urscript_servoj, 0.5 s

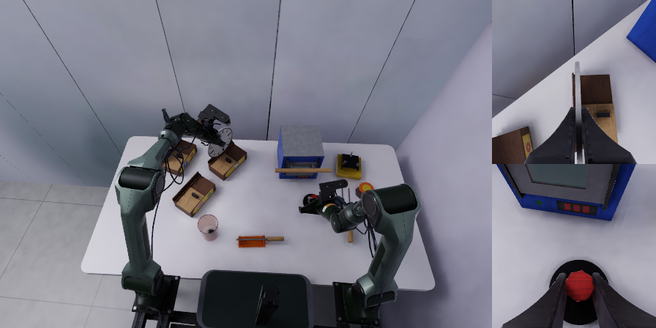R joints 15 112 -25 -1 -38 -1, 344 -211 36, 68 19 -71, 27 -96 0, 25. L joints -5 119 -97 -26 42 45, 522 165 172, 46 -38 -80, -62 -79 2, 5. Camera -146 17 981, 56 3 -83, 5 -100 0
servoj([0.2627, 1.9483, -0.4314, -0.0122, -0.6664, -0.0131]) # right
rq_move(191) # right
servoj([-0.0945, 2.0695, -1.6852, -0.4588, 0.7292, 0.7901]) # left
rq_move(243) # left

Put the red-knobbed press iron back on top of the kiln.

servoj([0.2693, 1.6793, -0.4603, -0.0263, -0.3672, 0.0013]) # right
rq_move(255) # right
servoj([-0.0835, 2.0660, -1.6783, -0.4767, 0.6991, 0.8173]) # left
rq_move(255) # left
